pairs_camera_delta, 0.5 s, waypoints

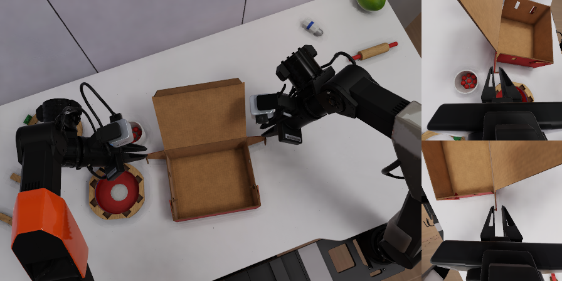R 121 -22 785, -49 32 81, -3 -93 36, 15. L -150 27 778, 73 4 68, 29 89 -36, 11. Camera 843, 0 -26 -97

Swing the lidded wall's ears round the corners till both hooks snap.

R: position x=+1 y=+0 z=-1 rotation rx=+0.0 ry=-0.1 rz=+0.2 grip=+1 | L: position x=-3 y=+0 z=-1 rotation rx=+0.7 ry=-0.2 rz=-0.2
